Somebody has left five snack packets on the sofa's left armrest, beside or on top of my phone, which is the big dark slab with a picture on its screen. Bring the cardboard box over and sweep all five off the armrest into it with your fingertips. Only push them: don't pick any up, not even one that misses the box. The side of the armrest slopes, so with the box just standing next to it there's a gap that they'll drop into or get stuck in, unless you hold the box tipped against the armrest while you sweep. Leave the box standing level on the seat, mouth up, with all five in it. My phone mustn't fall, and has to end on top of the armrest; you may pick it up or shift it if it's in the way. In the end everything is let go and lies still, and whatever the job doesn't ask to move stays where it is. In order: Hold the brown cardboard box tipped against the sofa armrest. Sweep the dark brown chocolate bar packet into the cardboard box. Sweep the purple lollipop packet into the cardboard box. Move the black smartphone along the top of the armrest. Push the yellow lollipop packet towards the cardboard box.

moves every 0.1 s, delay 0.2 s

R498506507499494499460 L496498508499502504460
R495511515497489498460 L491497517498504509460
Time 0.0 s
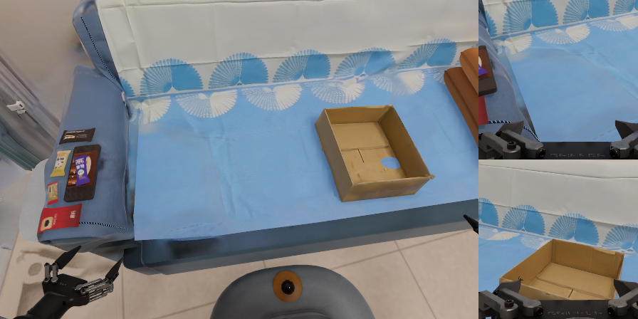C561 R645653306453528584587497550102e633668177 L424656280519557580597502475102e447626139

R492519526495482497460e561470518 L485494530496507516460e460468523
R490524531495477496471e574459529 L480493537495509520460e453459532
R491533533492475495483 L479492542494510523469
R491532533491475496492 L476491544494510523480
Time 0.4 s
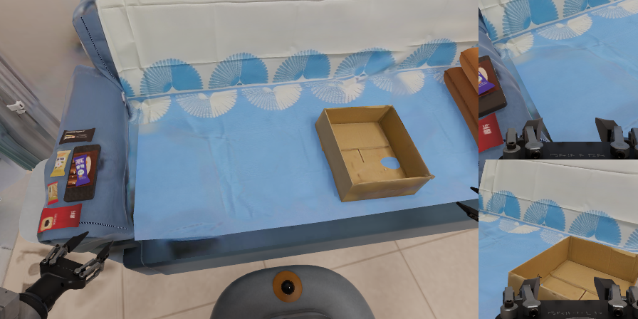C561 R642657313439532573575496565057e647662184 L420654288516563576593516468055e437620146

R491528535493475496500e560447568 L477490546495511523493
R492527536493475496500e555434576 L476490545495510523500e467477552
R494533533492475494500 L477490545495510523500e472482553
R496532533492476494500 L478490546494511523500
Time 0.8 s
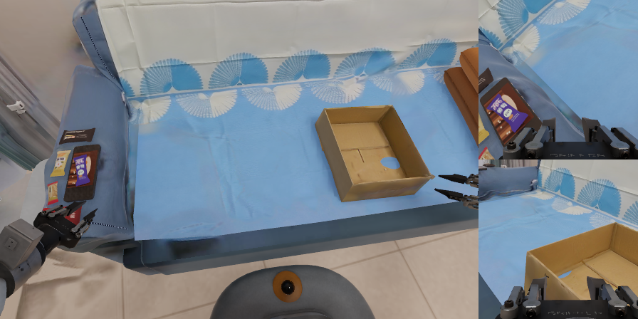C561 R637667326419540543547499588045e671645206 L410651306503572569577542452030e420609165

R497526530494479495500e506456590 L478490545495510522500
R498520531495480495500e501444590 L478490544496509521500
R505513524497485494500e501438576 L483493533496507516500
R515509517497489493500e501443560 L488495525497505511500
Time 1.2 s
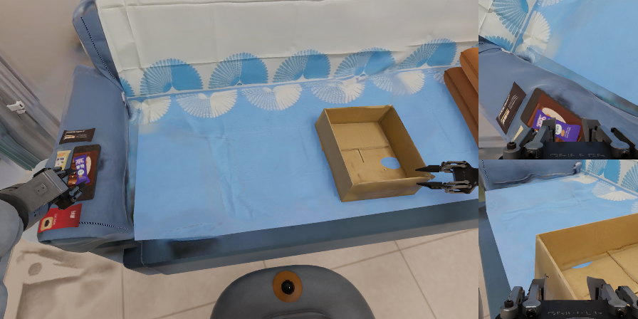C561 R632677335413544520524504597045e679630231 L401647324488576563551559438030e410605186

R523505513498493492500e501449544 L493497512499502505500
R527502509499496492500e501458530 L498499504
R527500506500499493500e501468519
R521498504500500495500e501480509
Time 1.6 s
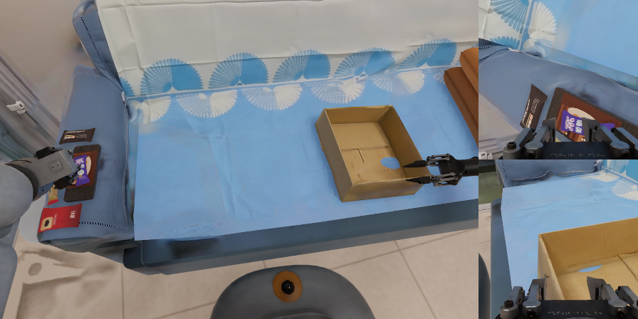C561 R628680338411546509513506599045e679622245 L397645332482576562539563433030e408604197

R510499502
hold
hold
hold
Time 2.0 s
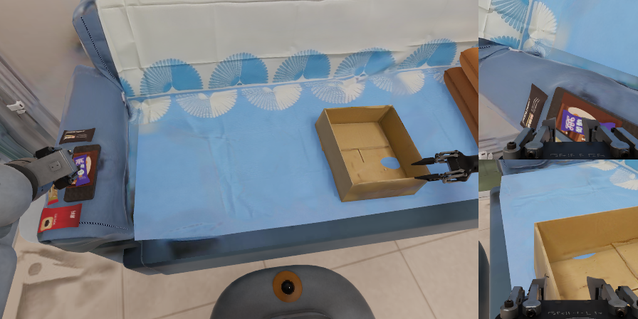C561 R634679340414550509513506599045e679616249 L397645332482576562539563433030e408604197

hold
R499511498 L495500500494503504500
R498523496 L490499501488506508500
R498531494499501500492 L485495505482510512500
R498531494499501500492 L480493505478512514500
R499519496499500500471 L479493507476513515500
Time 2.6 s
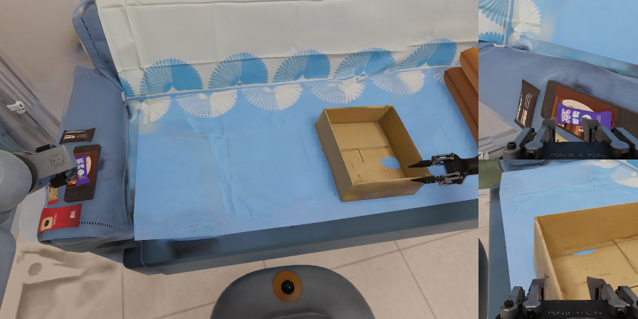C561 R634684339414550509513505599044e679617250 L394647331479583552529556422030e407604204

R499508498499500500475 L477494506476513515500
R500501500500500500478 L477496505476512516500e513443542
R501499500500500500491 L471494500473512518500e520431541
R501499500500500500491 L471492499475511518500e522439539
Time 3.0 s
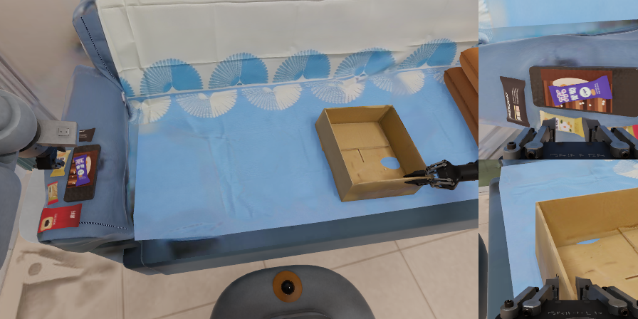C561 R633691338414550508513506599017e678619250 L388646334469591528503531405030e409598225

R501499500500501500495 L472489498480508515500e522454533
R501499501500501500490 L482493497491503508500
R501499500500500500493 L492498498498500502500
L498500499
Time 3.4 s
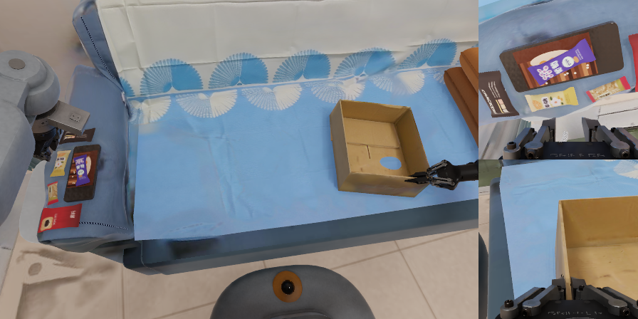C561 R633690338414550508513506599006e678618250 L380644334455589507486501401030e415579238

hold
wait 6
R492490500
R485481499
R466470498501499499496
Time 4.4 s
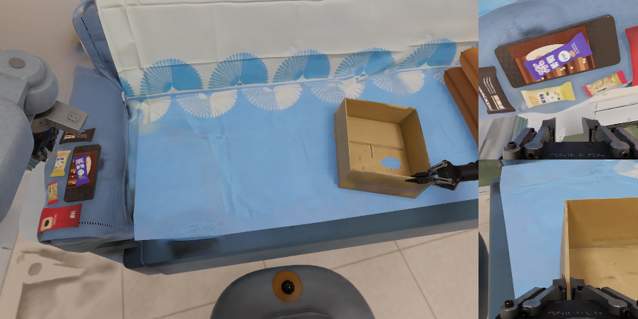C561 R633690338414551508513506599005e678618250 L379644334454588507486500401030e416578238

R452466496
R437472493501495498496
R431484491501493495496
R425489491501493495496
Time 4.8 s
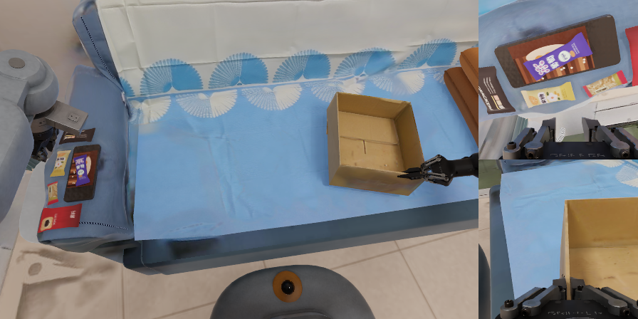C561 R620681337415553508513506599005e680613245 L379644334454588507486500401030e416578238

R422489490501493497496
R421490490501494497496
R422490490501494497496e490521521
R421489489501494497496e486526527
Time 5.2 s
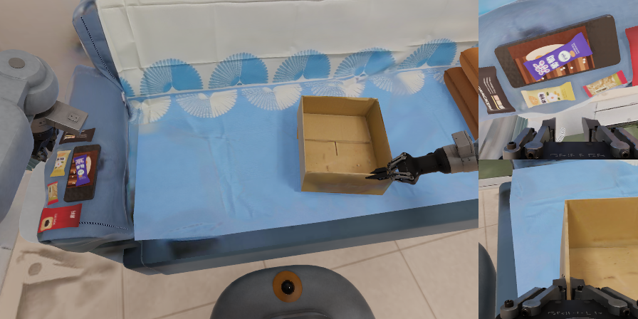C561 R592678334419559502506505600005e679614248 L379644334454588507486500401030e416578238

R421490490501494498496
R423492489500494497496
R423490491501494497496
R423490491501494496496
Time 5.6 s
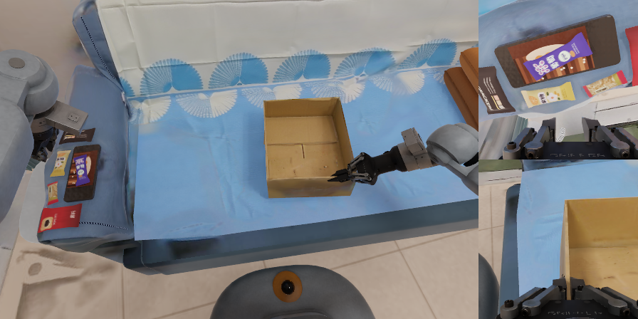C561 R562675330423563497500505600005e673623259 L379644334454588507486500401030e416578238

R423490490501494496496e458521548
R423490490501494497496e453517548
R423490491501495497496
R425491492501495496496
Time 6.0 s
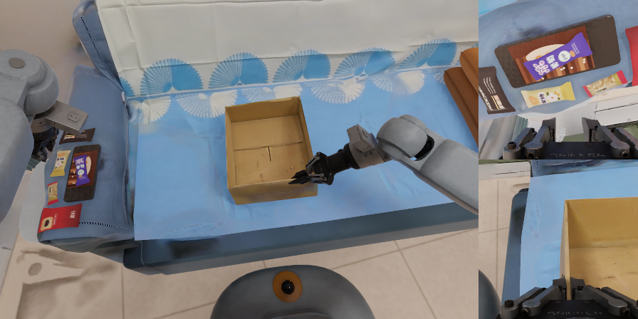C561 R532673327427568492494505600005e659629277 L379644334454588507486500401030e416578238

R428493493502494495496
R429494495502495494496
R429495495502495494496e432451540
R430495496502495494496
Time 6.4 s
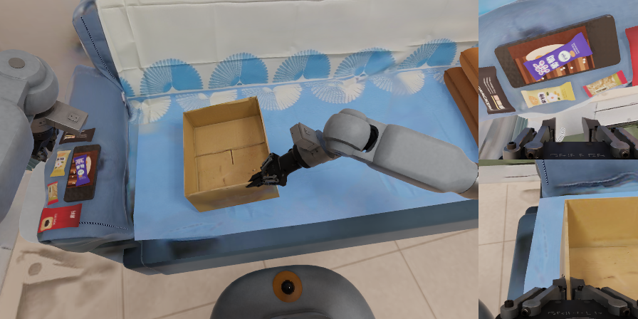C561 R502669322431571487487506599005e638620297 L379644334454588507486500401030e416578238

R429495497502496495496
R442496499502497495496e433470514
R454497499502496495496e443473507
R470499503502498497496
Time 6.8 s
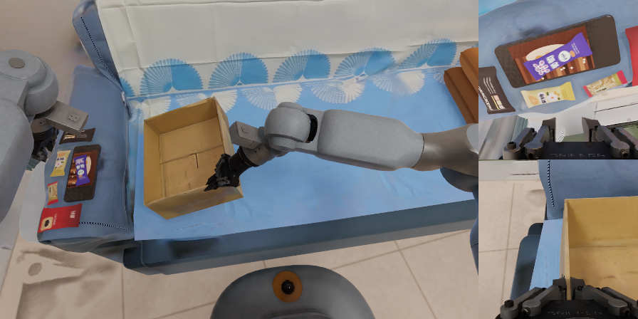C561 R474667319437575482481507598005e611606308 L379644334454588507486500401030e416578238

R477500502
R481504501e478486499
R481506500500500499496e476483498
R486507501
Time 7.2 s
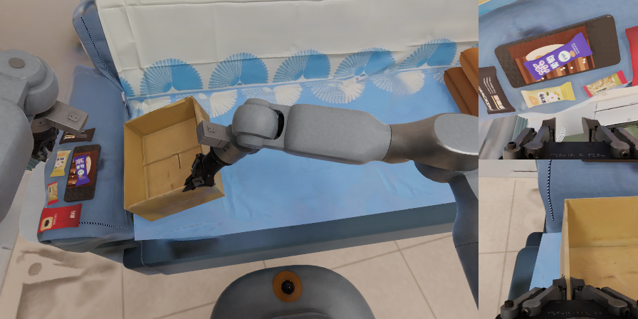C561 R461667318439577482479507597005e595600310 L379644334454588507486500401030e416578238

R488505502
R490504501e485488498
R491504500e486485497
R498504503
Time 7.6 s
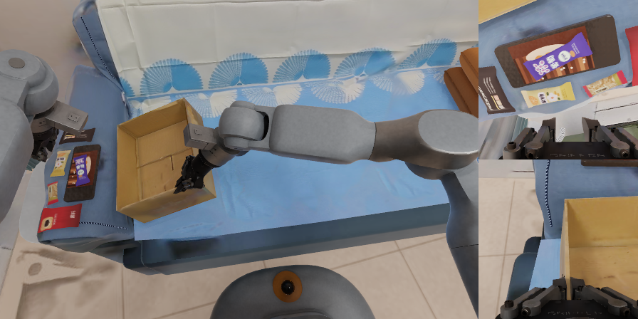C561 R455668317440578481478507597005e588596309 L379644334454588507486500401030e416578238

R500501504
R500500502
hold
hold
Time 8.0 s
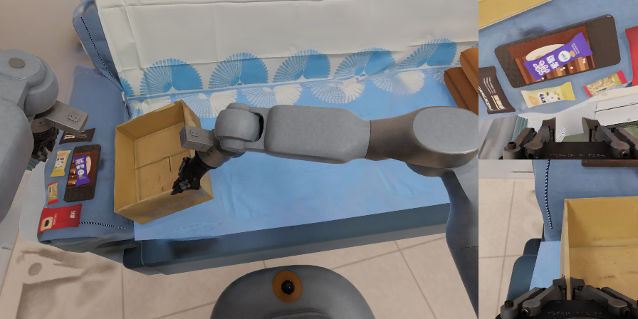C561 R454669317440578482478507597005e585593308 L379644334454588507486500401030e416578239

hold
R498500501 L493505510501499501494
R496500500 L487510520502498502494
R497500500 L476521532502497503500
R498500499e499512501 L468527540503496503500e521501543
Re500509501 L464531544504495504500e527508550
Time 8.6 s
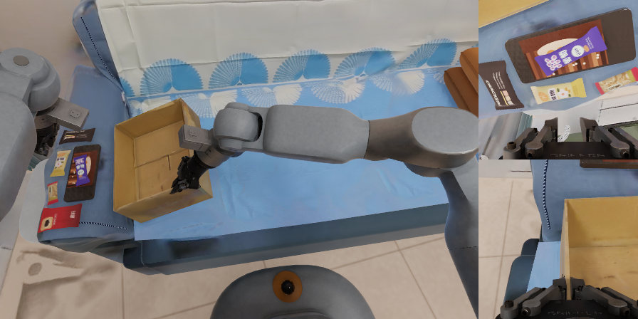C561 R453669318440578482479506598005e585593308 L376646340453588509487503401025e418579244

R499500498 L460528543504494505500
L465527537503495504500
L469524532504495504500
L479525520503496502500
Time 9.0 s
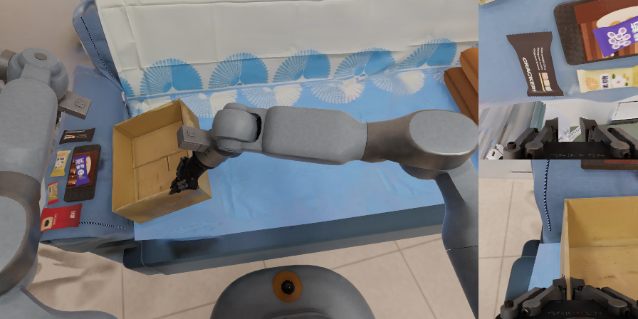C561 R452669317440578482478506597005e585596309 L364657359448585512491509401024e428583262

L486529510
L492529502
L497527500
L507516500
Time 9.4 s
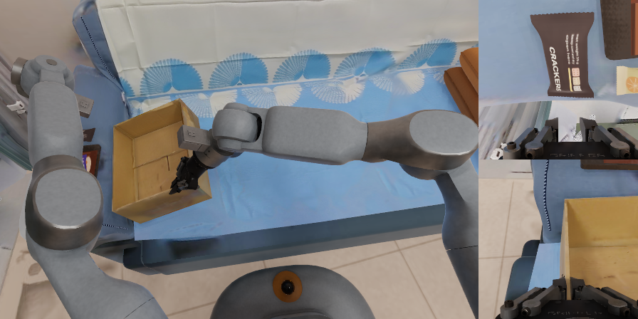C561 R453669317440578482479506597005e585596309 L356667367446583513494512401024e437595276

L516506501
L525500503
L529499503
L532499503
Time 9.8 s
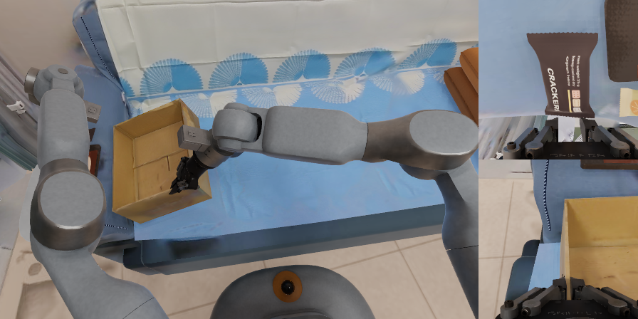C561 R453669317440578482479506597005e585596309 L359672367445583512496512401024e437597275

L533499503
L534500503
L534500503
L533500502
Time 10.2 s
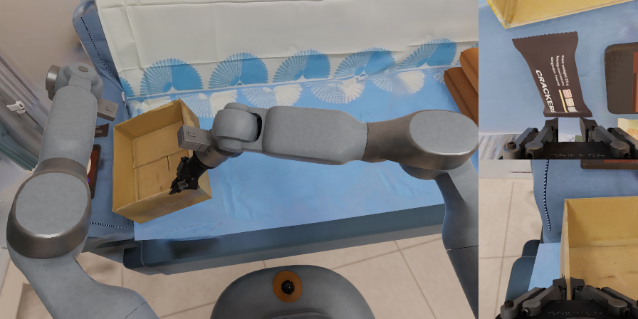C561 R453669317440578482479506597005e585596309 L371671368446583512496512401024e435591272

L533500502
L528496502
L523492502
L512479500e504482498
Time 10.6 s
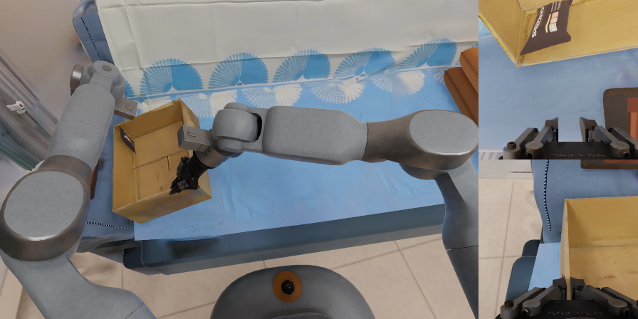C561 R453669317440578482479506597005e585596309 L384671369446583512496512401024e435588272

L504469497e502478495
L495472485499496498525
L494485475497491494525
L489495457496485491518
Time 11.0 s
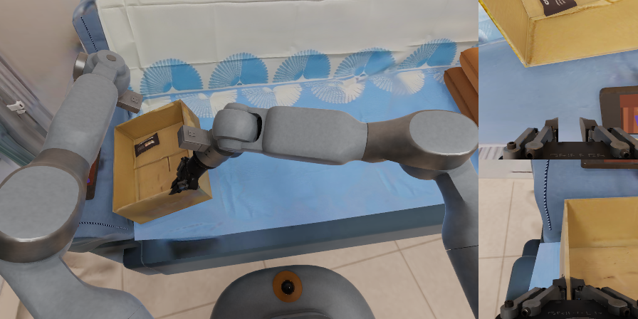C561 R453669317440578482479506597005e585596309 L388663367446584512496511401027e435582270

L487495446496481488505
L485496440496480487500e484489477
L487496443496481488500e487488479
L487495455496486492500
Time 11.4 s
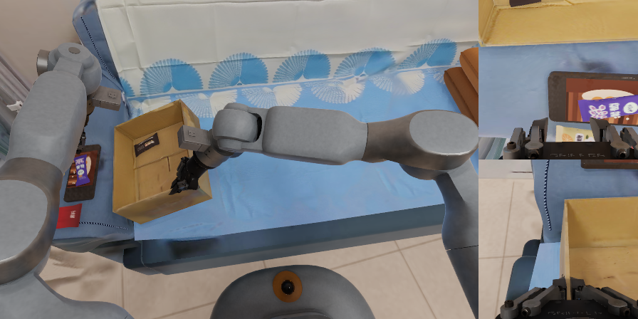C561 R453669317440578482479506597005e585596309 L385661349459591496519504402049e430580264

L490498467497490494500
L496499485498495497500
L497498495
hold
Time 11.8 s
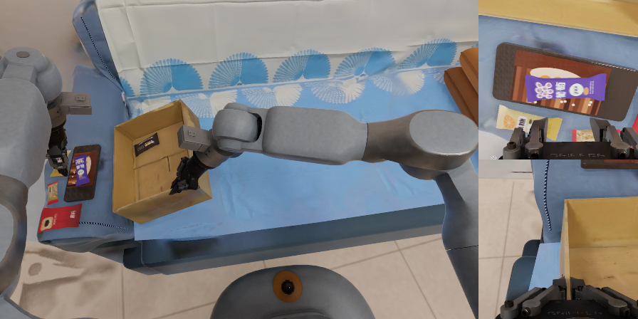C561 R453669317440578482479506597005e585596309 L381660332472595485537496407049e427577258

hold
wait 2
R498500499 L500507501
R496500498 L500515501
R497501498e499516501 L499521500
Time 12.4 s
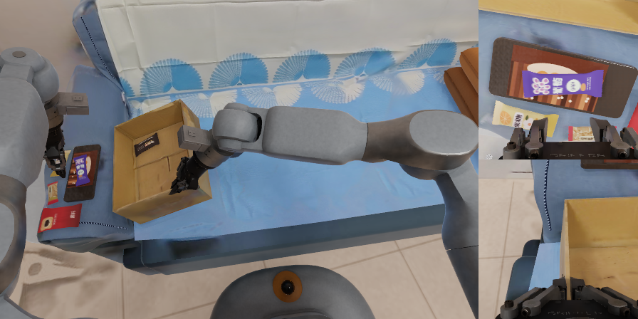C561 R453669317440578482479506597005e585596309 L381660332472595484537496407049e427576258

R497501496 L500522499e503500505
R499501497 L508514502e507494506
R500501498 L513504503
R499501498 L519500508502491498500
